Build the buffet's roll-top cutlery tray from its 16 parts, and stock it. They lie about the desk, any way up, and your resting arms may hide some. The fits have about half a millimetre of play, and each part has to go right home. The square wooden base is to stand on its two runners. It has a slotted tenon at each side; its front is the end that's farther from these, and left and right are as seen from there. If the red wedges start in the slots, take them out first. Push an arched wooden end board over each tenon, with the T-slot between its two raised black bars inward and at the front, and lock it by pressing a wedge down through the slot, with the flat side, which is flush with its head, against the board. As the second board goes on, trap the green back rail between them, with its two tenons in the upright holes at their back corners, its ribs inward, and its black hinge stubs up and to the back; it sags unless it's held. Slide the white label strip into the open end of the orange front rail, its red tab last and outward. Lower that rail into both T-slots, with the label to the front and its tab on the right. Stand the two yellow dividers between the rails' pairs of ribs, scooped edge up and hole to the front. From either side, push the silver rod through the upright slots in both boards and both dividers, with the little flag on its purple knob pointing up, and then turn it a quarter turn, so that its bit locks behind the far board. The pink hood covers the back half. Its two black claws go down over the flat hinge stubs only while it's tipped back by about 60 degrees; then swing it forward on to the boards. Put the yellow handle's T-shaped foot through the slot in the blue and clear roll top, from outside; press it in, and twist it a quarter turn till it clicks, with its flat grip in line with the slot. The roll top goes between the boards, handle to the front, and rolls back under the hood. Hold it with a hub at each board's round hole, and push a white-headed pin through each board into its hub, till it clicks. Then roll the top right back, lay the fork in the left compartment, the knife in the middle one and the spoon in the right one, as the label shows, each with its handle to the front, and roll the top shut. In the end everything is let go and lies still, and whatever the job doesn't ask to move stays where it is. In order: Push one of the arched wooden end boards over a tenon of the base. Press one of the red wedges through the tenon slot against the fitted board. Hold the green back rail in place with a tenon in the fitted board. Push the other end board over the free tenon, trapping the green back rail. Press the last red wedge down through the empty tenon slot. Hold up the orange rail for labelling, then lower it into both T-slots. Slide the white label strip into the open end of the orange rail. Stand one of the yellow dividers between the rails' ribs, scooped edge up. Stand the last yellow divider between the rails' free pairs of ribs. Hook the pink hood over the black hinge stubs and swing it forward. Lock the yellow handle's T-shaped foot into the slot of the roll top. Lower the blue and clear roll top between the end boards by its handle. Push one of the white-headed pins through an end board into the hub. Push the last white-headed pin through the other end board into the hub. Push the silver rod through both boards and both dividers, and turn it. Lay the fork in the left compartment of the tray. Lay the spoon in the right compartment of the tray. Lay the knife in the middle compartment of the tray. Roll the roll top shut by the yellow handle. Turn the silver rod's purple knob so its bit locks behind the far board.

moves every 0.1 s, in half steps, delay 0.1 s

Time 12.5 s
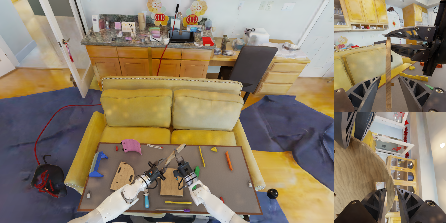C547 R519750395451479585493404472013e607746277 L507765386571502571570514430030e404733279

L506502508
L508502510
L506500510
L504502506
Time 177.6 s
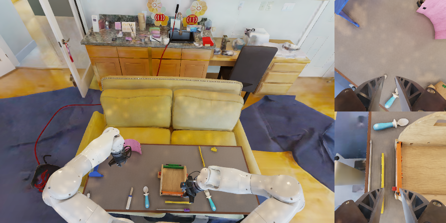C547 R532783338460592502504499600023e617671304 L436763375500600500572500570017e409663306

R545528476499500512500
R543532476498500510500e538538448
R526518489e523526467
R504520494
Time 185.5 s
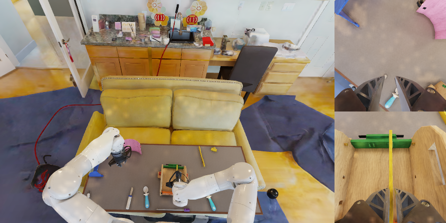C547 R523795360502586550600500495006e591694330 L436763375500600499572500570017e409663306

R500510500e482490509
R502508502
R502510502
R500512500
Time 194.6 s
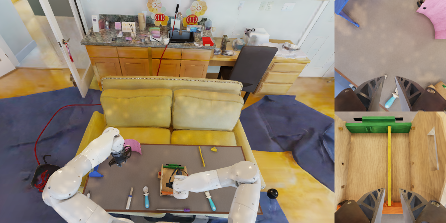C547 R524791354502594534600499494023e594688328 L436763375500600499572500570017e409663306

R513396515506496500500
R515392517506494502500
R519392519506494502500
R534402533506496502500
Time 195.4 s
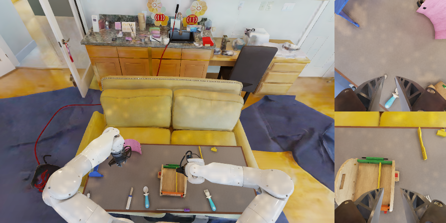C547 R537757365500592539600500501025e611674313 L436763375500600499572500570017e409663306

R554488546
R556496545504498502500
R558500545
R558502543502498500500
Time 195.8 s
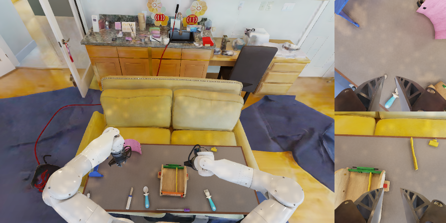C547 R548754374499591542600500503025e617676306 L436763375500600499572500570017e409663306

R556502543502498500500
R558502543502498500500
R558510543504498500500
R556516543
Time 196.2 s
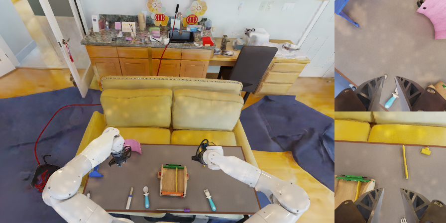C547 R560754384498590544600500505025e621678302 L436763375500600499572500570017e409663306

R556522538500498502500
R550534536502498502500e512530489
R545550530502498500500
R535554524
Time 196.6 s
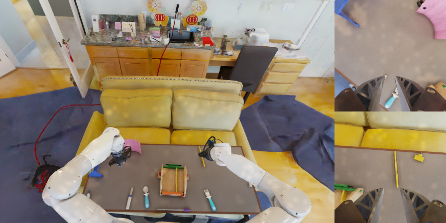C547 R571760392497589546600500507025e623682299 L436763375500600499572500570017e409663306

R529560521502498500500
R523570513
R516576505502498500500
R514572509502496500500
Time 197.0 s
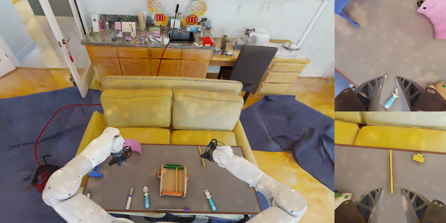C547 R576772396496588548600500509025e623687300 L436763375500600499572500570017e409663306

R510576506
R510570506502498500500e496534506
R506546502e500528500
R502536504
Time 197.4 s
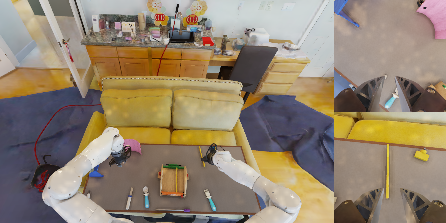C547 R579785398495587549599499511025e623692301 L436763375500600499572500570017e409663306

R501530512
R498532508
R500528506500498500500
R500524504
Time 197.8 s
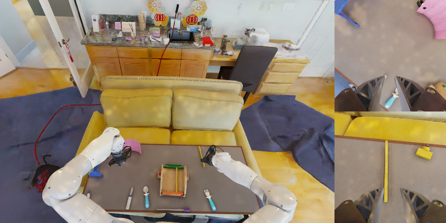C547 R579791400495587550599500511025e622695303 L436763375500600499572500570017e409663306

R500520502
R498518502
R498516504
R498518502
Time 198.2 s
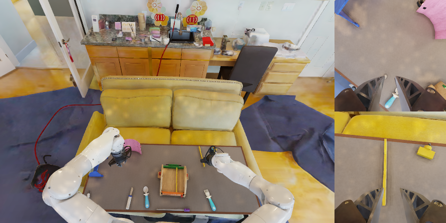C547 R580794401495587550599500511025e621696304 L436763375500600499572500570017e409663306

R498516502
R496510500
R496504498
R496502498
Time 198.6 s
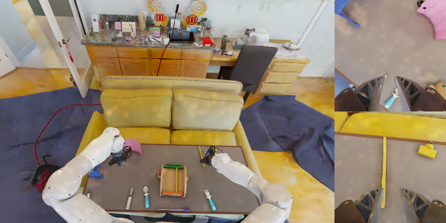C547 R580796402495587550599500511025e620697305 L436763375500600499572500570017e409663306

R496502498
R496502498
R496502498
R496502498
R496502498
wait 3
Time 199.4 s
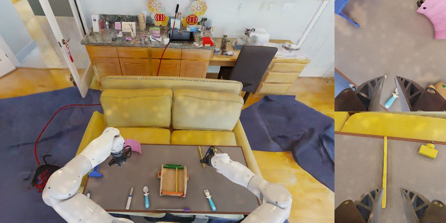C547 R580797402495587549599500511025e619698306 L436763375500600499572500570017e409663306

hold
R486522509
R471542519
R479546519
R497538520
R507526516
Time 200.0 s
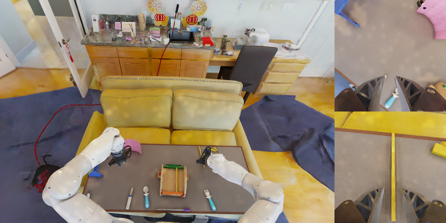C547 R575804405494587549599500512025e616701310 L436763375500600499572500570017e409663306

R504518510
R504510508
R504506504
R502502502502502500475
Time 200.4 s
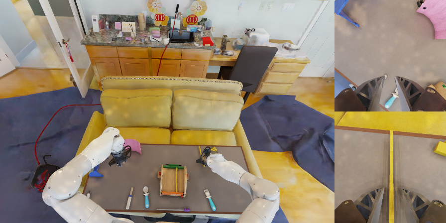C547 R575807407494587549599500512025e613702312 L436763375500600499572500570017e409663306

R502502502502502500475
R502502500500500500488
R504500500500500500495
R504500500500500500495
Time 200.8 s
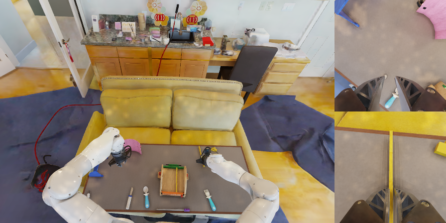C547 R575807407494586550599500511006e613703312 L436763375500600499572500570017e409663306

R504500500500500500495
R504482498
R504464498
R504440504
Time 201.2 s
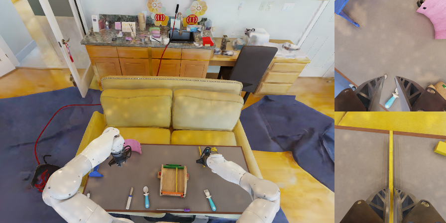C547 R575806406494587550599500512006e614702312 L436763375500600499572500570017e409663306

R500426506
R500450508e511494487
R500478506e506506494
hold
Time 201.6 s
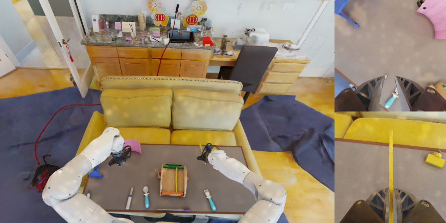C547 R575796407494586550599500512006e617699309 L436763375500600499572500570017e409663306

R504498502
R504498502
R504498502
R504498502
R504498502
R504498502
R504498502
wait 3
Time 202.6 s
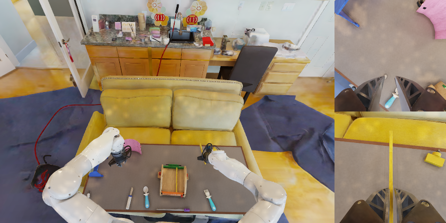C547 R576796407494586550599500511006e617699309 L436763375500600499572500570017e409663306

hold
R494468494500502500495
R485438489
R472406491502502502495
R469394487502504500495
R459392480
